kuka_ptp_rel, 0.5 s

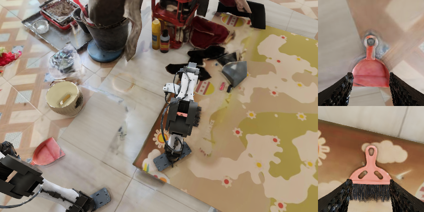R joints -44 90 70 -70 -11 -89, 218 -392 127, 13 14 -98, 70 -71 0, 53. L joints 28 113 101 -77 -4 -76, 326 424 128, -3 6 -100, 97 26 -1, 54. Camera -185 -43 1027, 42 -24 -88, -50 -87 0

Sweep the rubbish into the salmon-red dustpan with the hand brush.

R: PTP_REL {A1 0.09, A2 0.02, A3 0.13, A4 -0.12, A5 -0.13, A6 -0.13}
R: GRIP(53.9)
L: PTP_REL {A1 0.16, A2 -0.10, A3 0.16, A4 -0.22, A5 0.00, A6 0.14}
L: GRIP(54.4)
